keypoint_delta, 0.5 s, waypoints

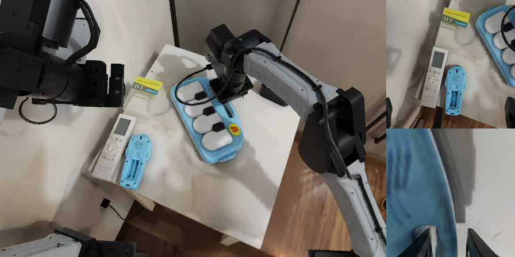R 82 681 419, -6 99 12, 90 0 43, 31. L -185 403 271, 3 88 46, 100 -1 -6, 98. Camera 709, -2 90 43, 100 2 0

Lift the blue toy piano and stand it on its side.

R499510497506500500498500496
